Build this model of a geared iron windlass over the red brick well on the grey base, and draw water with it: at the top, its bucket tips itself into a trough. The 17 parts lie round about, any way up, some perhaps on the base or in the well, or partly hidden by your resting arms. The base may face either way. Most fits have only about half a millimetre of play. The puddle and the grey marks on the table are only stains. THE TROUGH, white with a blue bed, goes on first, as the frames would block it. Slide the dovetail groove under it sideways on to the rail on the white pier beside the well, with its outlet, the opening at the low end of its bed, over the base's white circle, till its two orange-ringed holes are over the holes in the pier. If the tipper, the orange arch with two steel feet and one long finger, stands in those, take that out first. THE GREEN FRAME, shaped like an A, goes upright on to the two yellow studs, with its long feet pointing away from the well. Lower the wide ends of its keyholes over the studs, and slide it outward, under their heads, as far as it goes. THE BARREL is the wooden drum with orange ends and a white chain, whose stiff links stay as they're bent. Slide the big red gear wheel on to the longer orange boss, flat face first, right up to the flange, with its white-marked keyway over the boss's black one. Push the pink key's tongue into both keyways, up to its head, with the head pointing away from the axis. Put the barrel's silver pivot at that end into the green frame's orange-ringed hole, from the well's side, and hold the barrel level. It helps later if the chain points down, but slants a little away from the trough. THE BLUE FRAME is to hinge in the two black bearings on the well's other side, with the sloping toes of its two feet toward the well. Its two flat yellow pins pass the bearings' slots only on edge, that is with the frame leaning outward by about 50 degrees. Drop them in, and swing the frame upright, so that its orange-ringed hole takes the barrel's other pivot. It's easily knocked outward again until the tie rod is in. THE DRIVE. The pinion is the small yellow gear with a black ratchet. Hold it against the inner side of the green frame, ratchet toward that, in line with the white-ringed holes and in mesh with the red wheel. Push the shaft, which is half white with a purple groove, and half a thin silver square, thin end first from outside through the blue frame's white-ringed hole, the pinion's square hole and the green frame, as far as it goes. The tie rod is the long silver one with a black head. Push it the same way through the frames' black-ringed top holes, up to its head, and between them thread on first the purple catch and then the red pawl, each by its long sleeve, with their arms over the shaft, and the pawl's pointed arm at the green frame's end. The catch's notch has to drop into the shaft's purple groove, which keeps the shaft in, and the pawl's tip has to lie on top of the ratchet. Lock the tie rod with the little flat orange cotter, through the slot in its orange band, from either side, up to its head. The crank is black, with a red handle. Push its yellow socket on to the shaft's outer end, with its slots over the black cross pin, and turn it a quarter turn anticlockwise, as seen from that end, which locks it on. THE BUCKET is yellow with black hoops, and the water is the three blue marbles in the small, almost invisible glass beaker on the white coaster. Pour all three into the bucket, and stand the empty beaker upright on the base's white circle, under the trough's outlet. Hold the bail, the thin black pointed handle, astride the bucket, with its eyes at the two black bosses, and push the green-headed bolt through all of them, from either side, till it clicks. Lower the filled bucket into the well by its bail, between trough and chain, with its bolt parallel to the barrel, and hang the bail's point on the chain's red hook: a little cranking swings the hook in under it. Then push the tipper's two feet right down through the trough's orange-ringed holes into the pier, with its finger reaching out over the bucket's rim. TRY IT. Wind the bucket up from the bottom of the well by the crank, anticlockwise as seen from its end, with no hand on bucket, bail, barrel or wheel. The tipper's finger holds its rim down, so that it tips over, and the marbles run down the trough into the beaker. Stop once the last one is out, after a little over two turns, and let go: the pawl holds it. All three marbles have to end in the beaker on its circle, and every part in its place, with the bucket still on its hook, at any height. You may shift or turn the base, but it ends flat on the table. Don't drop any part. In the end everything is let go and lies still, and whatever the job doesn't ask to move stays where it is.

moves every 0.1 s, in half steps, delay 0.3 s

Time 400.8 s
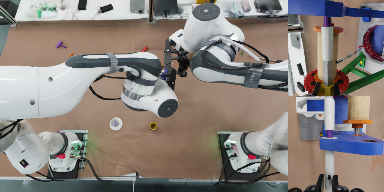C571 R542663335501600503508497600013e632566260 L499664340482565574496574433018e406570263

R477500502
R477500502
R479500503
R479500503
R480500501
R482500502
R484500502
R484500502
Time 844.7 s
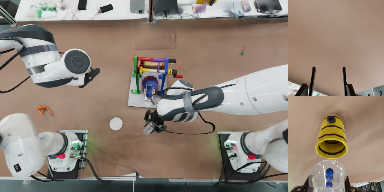C571 R502709269454576454571500430044e606575273 L405658345452576543434501425056e352568241

R511504505488502514490
R512504503488502514490
R512502503490502515490
R511504502492502512490
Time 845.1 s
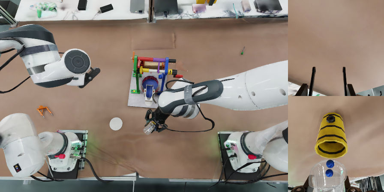C571 R502709269450571450571500430044e607575275 L405658345452576543434501425056e352568241

R511506502496502509490
R509506501498502506490
R507504500
R507504500
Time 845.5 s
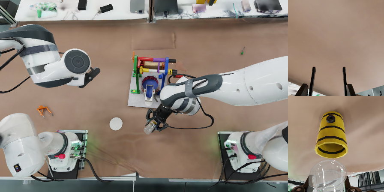C571 R503709270447566446571500430044e607576277 L405658345452576543434501425056e352568241

R507504500
R507504500
R507504500
R507506500
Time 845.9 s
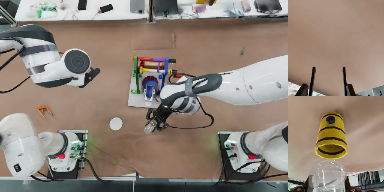C571 R503709270447565446572500430044e607576278 L405658345452576543434501425056e352568241

R507506500
R504504501
hold
hold
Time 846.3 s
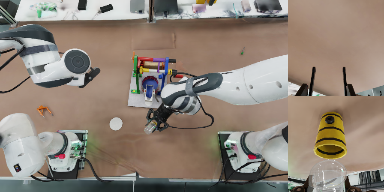C571 R503709270446564446571501430044e607576278 L405658345452576543434501425056e352568241

hold
R498502499506502494490
R498504499509502489490
R497504498517502482490
R495504497522500478490
R493500493525500473490
R488494492527500475490
